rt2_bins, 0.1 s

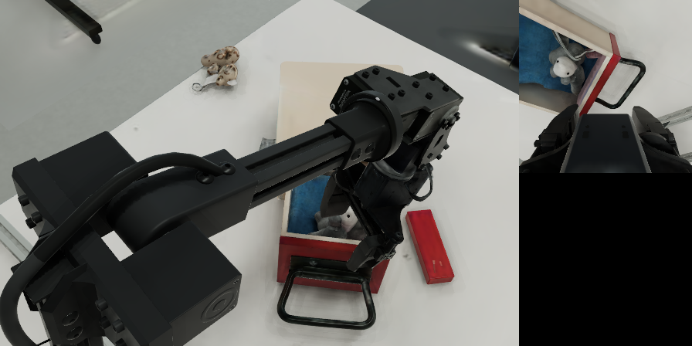R 276 -10 136, -27 10 -96, -43 -90 3, 56. Camera 22 -140 597, 43 42 -80, 70 -72 0

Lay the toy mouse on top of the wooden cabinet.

0 130 130 127 130 124 141 0
